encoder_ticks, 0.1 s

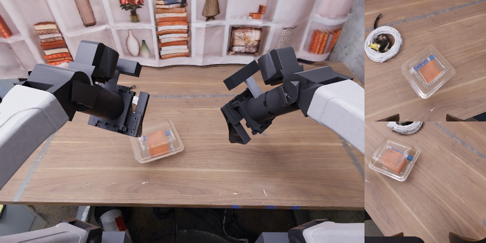R joints 18 70 64 -48 -17 -21, 262 -128 174, 43 44 -79, 71 -71 -1, 73. L joints -18 64 68 -57 0 0, 242 170 206, 57 -19 -80, -32 -95 0, 74. Camera -132 16 638, 68 2 -73, 1 -100 -2
2256,2849,2775,1498,1859,1806,73,1841,2772,2817,1400,2051,2049,74

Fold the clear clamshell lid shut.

done
